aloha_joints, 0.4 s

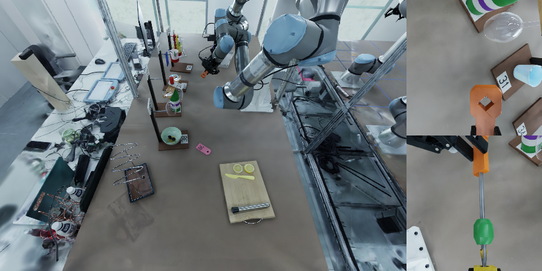R joints 34 -72 127 -79 123 20, 322 -139 265, -3 43 -90, 84 -48 -26, 24. L joints -26 -155 -101 93 94 47, 401 16 274, 33 -40 -85, 74 -44 50, 22. Camera 403 1107 996, 1 -59 -80, -100 -4 2
[-0.458, -2.702, -1.756, 1.630, 1.643, 0.821, 0.25, 0.598, -1.260, 2.220, -1.375, 2.140, 0.349, 0.28]

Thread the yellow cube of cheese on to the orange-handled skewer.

[-0.458, -2.702, -1.756, 1.630, 1.643, 0.821, 0.00, 0.598, -1.244, 2.210, -1.380, 2.141, 0.349, 0.00]
